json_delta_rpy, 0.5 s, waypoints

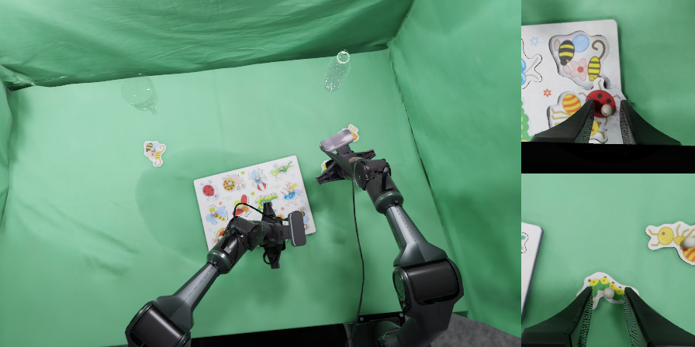R 451 -230 38, 32 13 -94, 37 -93 0, 26. L 276 -61 27, 1 -34 -94, -100 -3 0, 28. Camera 251 -7 1037, 19 -2 -98, -10 -100 0

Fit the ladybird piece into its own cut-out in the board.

{"right": {"position": {"x": 0.0, "y": 0.4, "z": -0.6}, "rotation": {"roll": 0.0, "pitch": -0.2, "yaw": 0.1}, "grip": 0.28}, "left": {"position": {"x": 1.0, "y": -1.1, "z": 4.2}, "rotation": {"roll": 0.1, "pitch": -0.6, "yaw": 1.0}, "grip": 0.00}}
